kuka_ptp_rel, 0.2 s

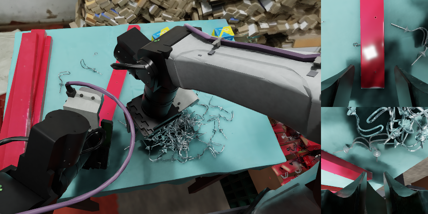R joints 33 99 67 -56 -7 97, 232 -16 59, -4 11 -99, -90 -43 -2, 25. L joints -40 61 23 -4 -14 -12, 232 80 53, 70 -28 -66, -37 -93 0, 58. Camera 51 -3 549, 43 -14 -89, -17 -98 7

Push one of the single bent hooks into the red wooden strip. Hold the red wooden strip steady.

R: PTP_REL {A1 0.20, A2 0.41, A3 -0.75, A4 1.14, A5 0.32, A6 0.16}
R: GRIP(24.0)
L: PTP_REL {A1 -0.08, A2 0.63, A3 -0.75, A4 1.42, A5 -0.31, A6 -0.27}
L: GRIP(57.0)
